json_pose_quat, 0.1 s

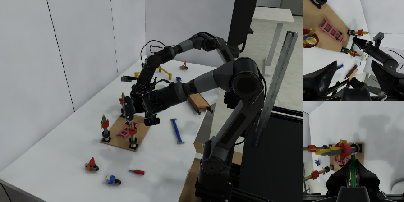R 391 98 61, 22 50 -84, 7 -86 -50, 12. L 277 183 151, 41 -70 -59, 37 -46 81, 98. Camera -31 842 643, 34 -77 -55, -91 -41 0
{"right": {"position": [0.391, 0.098, 0.061], "rotation": [0.260, -0.959, -0.006, -0.115], "gripper": 0.012}, "left": {"position": [0.277, 0.183, 0.151], "rotation": [0.442, 0.849, 0.270, 0.103], "gripper": 0.098}}

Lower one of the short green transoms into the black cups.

{"right": {"position": [0.391, 0.107, 0.062], "rotation": [0.271, -0.956, -0.004, -0.114], "gripper": 0.000}, "left": {"rotation": [0.442, 0.849, 0.270, 0.104], "gripper": 0.099}}
